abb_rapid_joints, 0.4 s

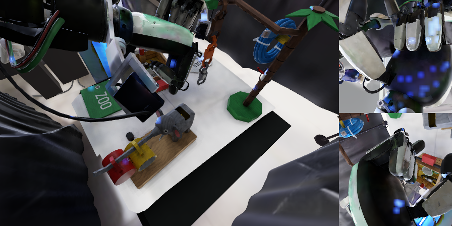R joints -4 -70 80 -121 40 23, 493 -70 150, 5 -2 -100, -28 -96 1, 40, tips 13 104 79, 15 38 83, 15 73 13, 34 72 4, 50 73 -9. L joints 41 -50 51 27 -51 19, 328 41 172, -55 -75 -36, 64 -66 40, 34, tips 35 -105 68, 35 -44 70, 19 -73 9, 32 -72 -5, 47 -70 -19. Camera 668 -182 402, -41 33 -85, 60 80 2
T_ROB_R: MoveAbsJ [-4.3,-70.1,79.6,-120.9,40.1,23.2], vmax, fine, tool0;
T_ROB_R: g_MoveTo 40.2;
T_ROB_R: Set_thumb [13.2,104.2,78.6];
T_ROB_R: Set_index [15.4,38.2,82.9];
T_ROB_R: Set_middle [14.9,73.2,12.6];
T_ROB_R: Set_ring [34.2,71.8,3.7];
T_ROB_R: Set_little [50.2,73.3,-8.9];
T_ROB_L: MoveAbsJ [41.1,-50.3,51.4,27.0,-51.4,19.4], vmax, fine, tool0;
T_ROB_L: g_MoveTo 33.7;
T_ROB_L: Set_thumb [35.3,-104.8,67.7];
T_ROB_L: Set_index [34.5,-43.8,70.1];
T_ROB_L: Set_middle [18.7,-72.6,9.3];
T_ROB_L: Set_ring [31.6,-71.6,-4.7];
T_ROB_L: Set_little [46.7,-70.3,-18.6];

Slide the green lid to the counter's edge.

T_ROB_R: MoveAbsJ [-10.2,-60.5,67.7,-118.0,23.9,33.5], vmax, fine, tool0;
T_ROB_R: g_MoveTo 47.7;
T_ROB_R: Set_thumb [13.1,104.7,78.6];
T_ROB_R: Set_index [15.4,37.7,83.0];
T_ROB_R: Set_little [50.2,73.3,-9.0];
T_ROB_L: MoveAbsJ [32.1,-53.9,55.0,55.0,-44.3,3.6], vmax, fine, tool0;
T_ROB_L: g_MoveTo 30.4;
T_ROB_L: Set_thumb [35.3,-105.2,67.8];
T_ROB_L: Set_index [34.5,-43.5,70.2];
